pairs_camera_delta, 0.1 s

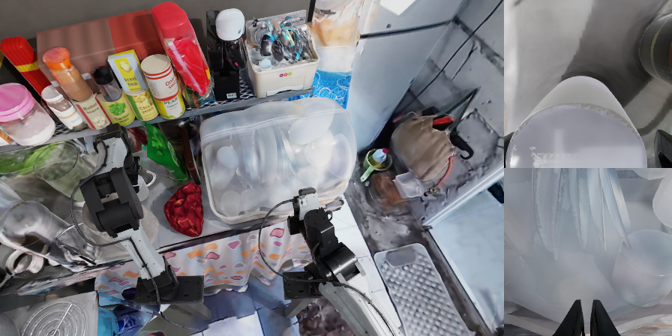R 132 105 882, -24 -53 81, 97 -22 14, 8. L -420 53 1031, -17 53 83, -17 -85 50, 87. Camera 980, -1 -52 -85

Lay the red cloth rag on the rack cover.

R: position x=+33 y=+5 z=-28 rotation rx=-10.2 ry=+3.9 rz=+0.6 grip=+42 | L: position x=+2 y=-28 z=-54 rotation rx=-0.5 ry=+0.4 rz=+2.0 grip=+1
